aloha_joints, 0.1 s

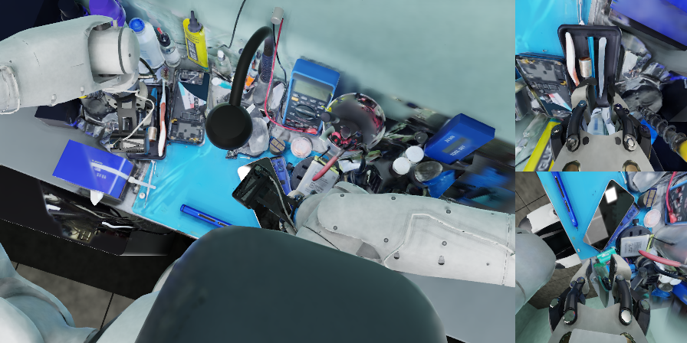R joints 23 -63 -29 -126 9 25 50, 265 -20 145, 9 24 -97, 94 -34 0, 31. L joints -14 -41 44 -84 136 -33 49, 382 344 47, -16 -3 -99, -29 96 2, 18. Camera 174 16 1004, 17 5 -98, 29 -96 0
[-0.246, -0.722, 0.772, -1.463, 2.373, -0.571, 0.847, 0.15, 0.402, -1.096, -0.511, -2.199, 0.155, 0.428, 0.870, 0.26]

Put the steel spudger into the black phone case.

[-0.347, -0.633, 0.783, -1.700, 2.403, -0.676, 0.795, 0.32, 0.402, -1.096, -0.511, -2.199, 0.155, 0.428, 0.870, 0.26]
